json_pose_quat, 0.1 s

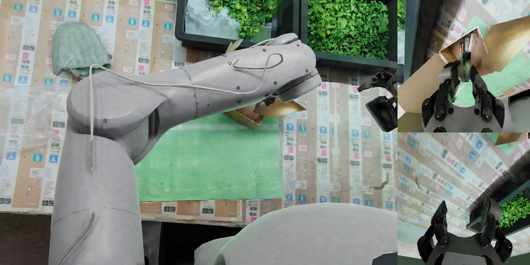R 351 -323 158, -10 17 -98, 85 53 1, 84. L 395 -55 97, 16 -7 -98, -87 -48 -10, 22. Camera 151 203 861, 18 -15 -97, -3 -99 15
{"right": {"position": [0.351, -0.323, 0.158], "rotation": [0.087, -0.484, -0.869, -0.052], "gripper": 0.084}, "left": {"position": [0.395, -0.055, 0.097], "rotation": [0.008, -0.857, 0.508, -0.088], "gripper": 0.022}}

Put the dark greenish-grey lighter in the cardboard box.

{"right": {"position": [0.351, -0.331, 0.160], "rotation": [0.085, -0.489, -0.866, -0.052], "gripper": 0.085}, "left": {"position": [0.401, -0.060, 0.098], "rotation": [0.013, -0.856, 0.509, -0.087], "gripper": 0.000}}
